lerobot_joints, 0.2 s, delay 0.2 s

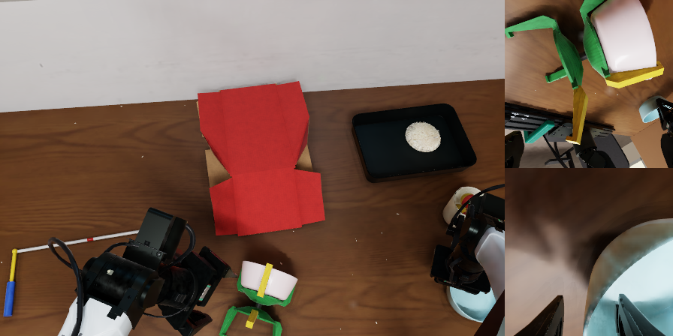R joints -29 97 56 -49 9 -4, 227 -411 41, -8 -15 -99, -43 -88 17, 32. L joints -27 76 64 -62 31 -77, 207 56 183, 0 -56 -83, 73 -57 38, 83. Camera 69 3 896, 47 -3 -88, -8 -100 -1
{"right_j1.pos": -28.5, "right_j2.pos": 97.4, "right_j3.pos": 56.3, "right_j4.pos": -49.2, "right_j5.pos": 9.5, "right_j6.pos": -3.7, "right_grip.pos": 35, "left_j1.pos": -27.1, "left_j2.pos": 76.2, "left_j3.pos": 63.6, "left_j4.pos": -62.2, "left_j5.pos": 31.1, "left_j6.pos": -76.5, "left_grip.pos": 91}

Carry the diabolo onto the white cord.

{"right_j1.pos": -28.8, "right_j2.pos": 97.8, "right_j3.pos": 56.2, "right_j4.pos": -48.6, "right_j5.pos": 8.3, "right_j6.pos": -4.2, "right_grip.pos": 35, "left_j1.pos": -25.3, "left_j2.pos": 79.4, "left_j3.pos": 73.2, "left_j4.pos": -69.0, "left_j5.pos": 35.0, "left_j6.pos": -49.8, "left_grip.pos": 92}
